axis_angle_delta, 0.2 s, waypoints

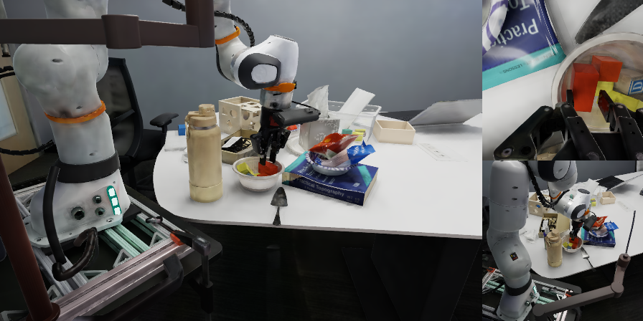R 447 -154 75, -1 10 -100, -98 21 3, 35. Camera -233 -663 442, 68 62 -40, 67 -74 0

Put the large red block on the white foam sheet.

position: 0.1 0.0 -1.0; rotation: -0.73 0.36 -0.59 1.4; gripper: 3.5
